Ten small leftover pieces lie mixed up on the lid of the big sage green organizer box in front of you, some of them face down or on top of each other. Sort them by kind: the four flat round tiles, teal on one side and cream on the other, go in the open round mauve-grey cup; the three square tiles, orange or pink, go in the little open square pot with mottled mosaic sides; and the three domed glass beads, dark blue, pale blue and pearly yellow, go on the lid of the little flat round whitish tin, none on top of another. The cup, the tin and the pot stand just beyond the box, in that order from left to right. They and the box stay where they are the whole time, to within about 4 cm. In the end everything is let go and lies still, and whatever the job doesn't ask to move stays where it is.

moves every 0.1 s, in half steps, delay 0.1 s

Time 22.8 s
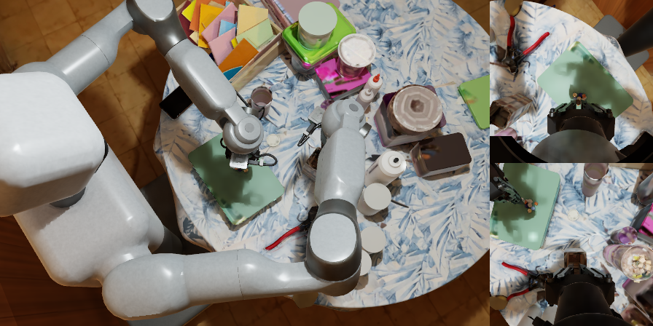C574 R556816345500600500562500579015e539698264 L498821343500600500401500516013e442723409

R479500486500490500506 L502482587
R458500472500482500506 L505480610
R415500452498468501505 L517482629e450456536
R386502441500458500500 L525486627e461460525
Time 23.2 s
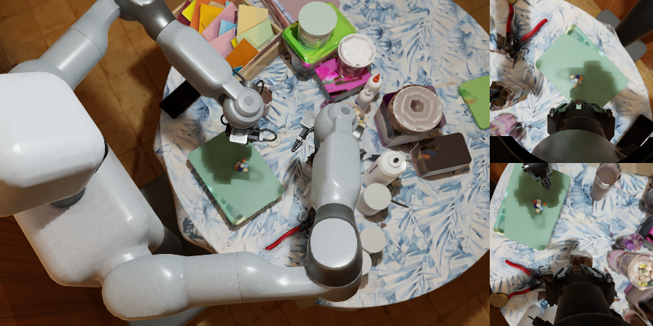C574 R550816342500600500554500584020e539697261 L499818360500600499401500517013e434718415

R363504454500452500500 L538490627
R359508468498452501500 L544494625
R358514496498452501500 L550498613
R358520516500452500500 L553498608
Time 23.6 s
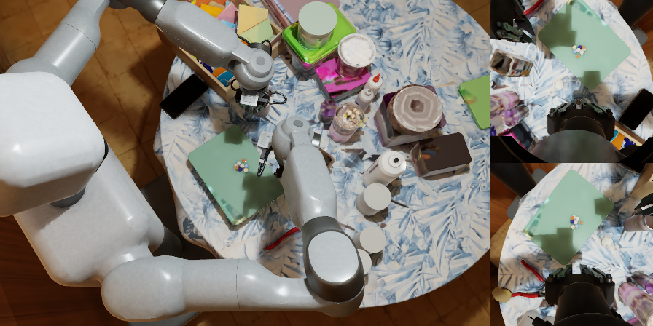C574 R521818335500600500520500598021e538694260 L507816387500600500401500517013e430713418

R369528533500454500500 L541500572
R378532542498456501500 L525500542
R419524535498468501500 L508500514e511486494
R450516524500480500500 L502502506e509482495
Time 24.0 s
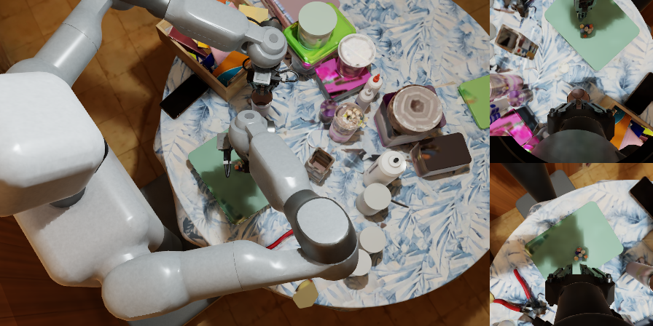C574 R499823342500600499492501600021e537695273 L513816396500600500401500515013e431713417

R483508513500494500500 L501500507
R492502506
hold
hold
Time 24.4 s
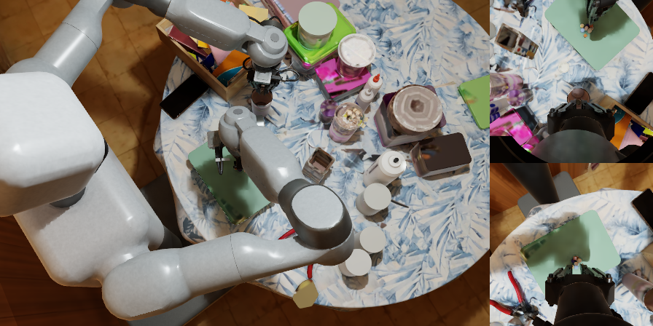C574 R497823343500600499489501599021e536696277 L513816397500600500401500516013e432711417

hold
R488518497500492500500 L500524500
R477534493502486499500 L498550501
R477538490500486500500 L493574501
R483534491498490501500 L496580501
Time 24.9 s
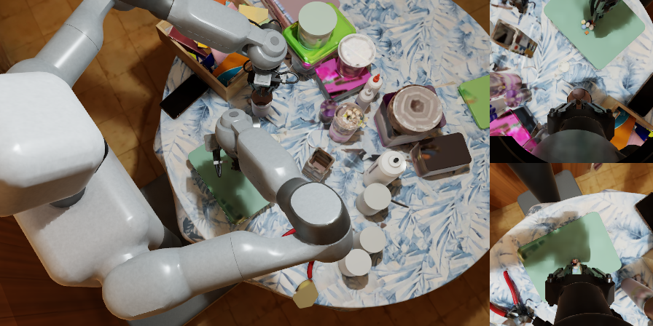C574 R495827343500600500484500599021e535698279 L513822397500600500401500515013e433714416

R495524496 L497570500
R499516498 L496560501
R506508501 L498534501501500502514
R510504500 L497516500501500502509
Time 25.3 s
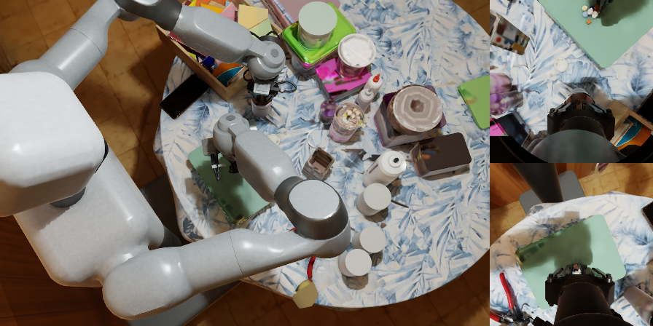C574 R493831343500600500481500598021e535700281 L513835397500600500401500515015e435720414

R510504500500500500486 L500502500500500500506
R507506499500500500486 L498498501
R506504501502500499491 L500478500
R503502498 L499458498
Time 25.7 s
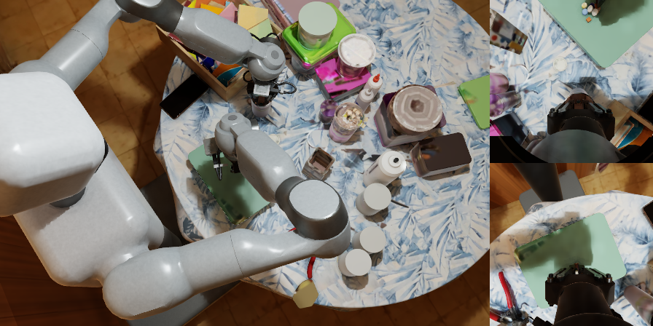C574 R494831343499600500480500598009e535700281 L512834397499600500401499515022e435719414

R503492498 L503434498
R503480498 L502424499
R512464499 L503426498
R520452502 L502436499
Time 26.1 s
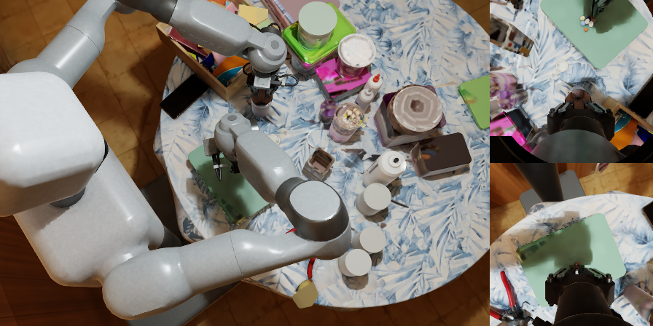C574 R494829342500600500480500598009e535699280 L513822397499600500401499515022e433714416

R525458503 L500466497
R524466504 L500488497
R514482502 L496500498
R507492502e503504490
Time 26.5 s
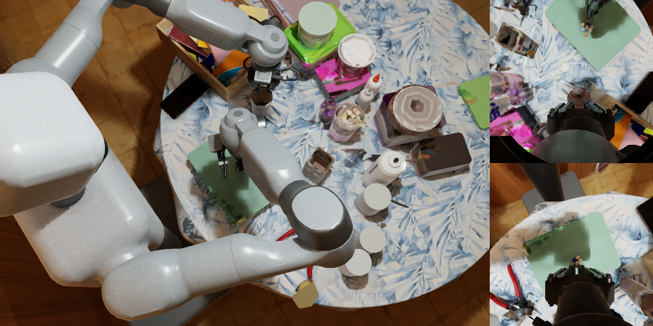C574 R498822343500600500480500598009e536694276 L513816397500600500401500515022e432711417

hold
hold
hold
hold
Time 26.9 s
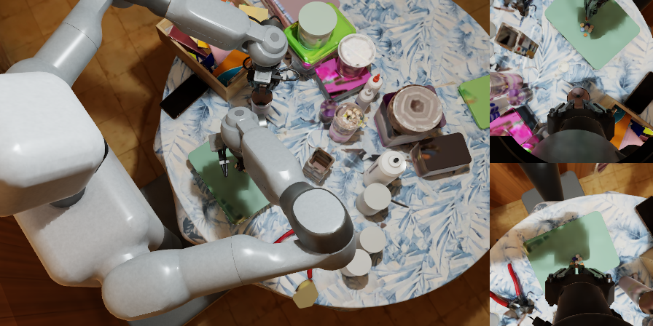C574 R498822343500600500480500598009e536694274 L513816397500600500401500515022e431711417

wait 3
R520494487500510500500 L479500489
R542488475500520500500 L458500479
R587480463500538500500 L426502456
R618476454500550500500 L404500435
R644478467500556500500 L404502410
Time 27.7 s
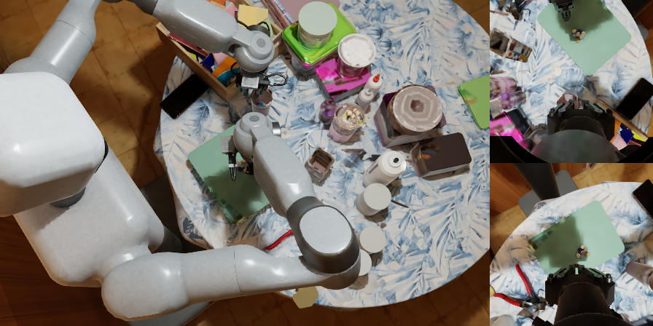C574 R509819338499600500498500600009e538694266 L502816392500600501401500513022e426710420

R646482483500556500500 L416504395
R649486509500556497500 L451510381
R643490528500556497500 L478516373
R628494547500552500500 L516522371
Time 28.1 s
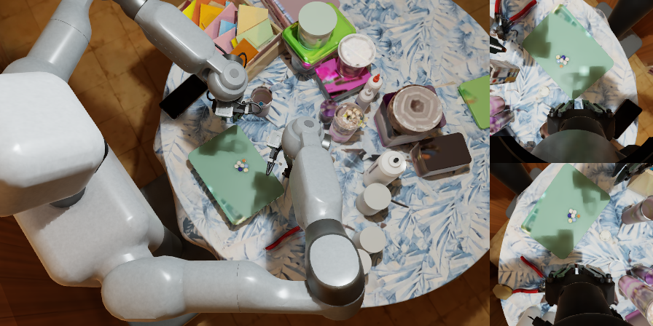C574 R537816335500600500536500593009e538694256 L489817372500600501401499514022e424711420

R610500557500546500500 L541524380
R572502548500530500500 L560526398
R539502531500516500500 L567526413
R512502516500506500500 L551518445
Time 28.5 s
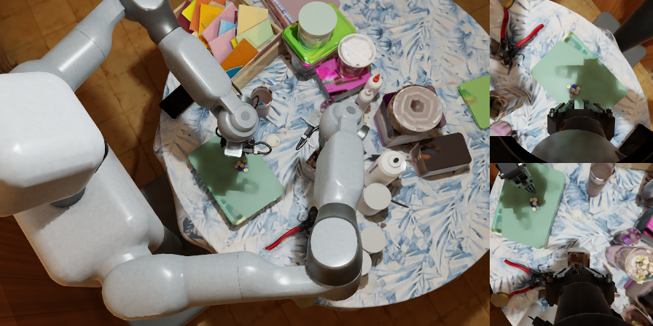C574 R556816344500600500561501579009e539698263 L498823347499600500401499516022e441717410

R503500508 L532510470
R498500504 L517504492
L506502495
hold
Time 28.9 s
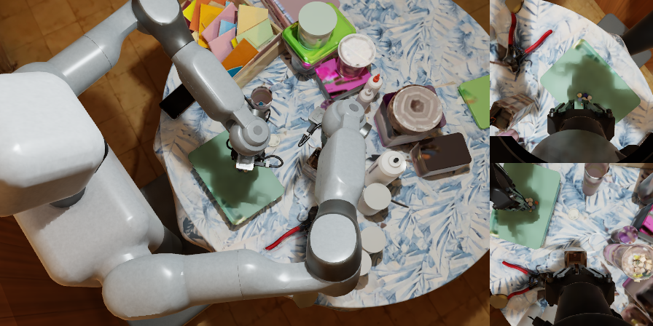C574 R557816345500600500561501579009e539699265 L502824343500600500401500515022e448721405

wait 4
R498524501 L496518485500494500500
R496548501 L490538470500486500500
R495572496 L488540471500488500500
R496580495 L492534483500492500500
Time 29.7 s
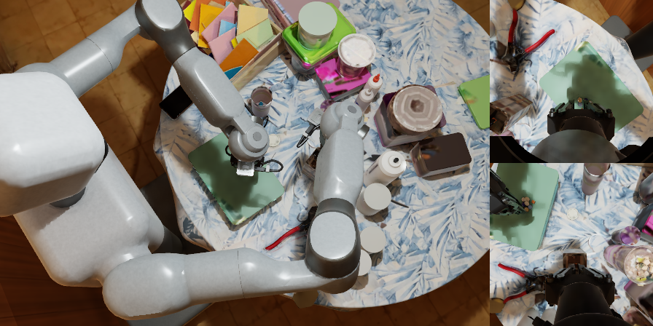C574 R556821346500600500562500579009e539702266 L501828339500600500400500509022e449722403

R499574493 L502518503e533444477
R498562494 L503510518507500499500
R500536497499500498507 L502506519
R500518497499500498507 L502502519
